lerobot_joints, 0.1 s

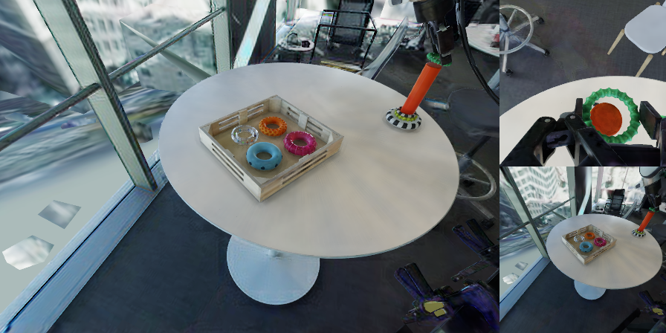R joints -4 42 -10 -70 -22 92 -55, 618 -251 218, -40 -42 -81, -74 68 2, 63. Camera 290 524 479, 60 -34 -73, -48 -88 1
{"j1.pos": -4.1, "j2.pos": 42.2, "j3.pos": -10.2, "j4.pos": -70.4, "j5.pos": -22.5, "j6.pos": 92.2, "j7.pos": -54.6, "grip.pos": 71}

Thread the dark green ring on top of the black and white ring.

{"j1.pos": -3.9, "j2.pos": 43.4, "j3.pos": -10.4, "j4.pos": -71.9, "j5.pos": -22.7, "j6.pos": 95.1, "j7.pos": -52.6, "grip.pos": 49}
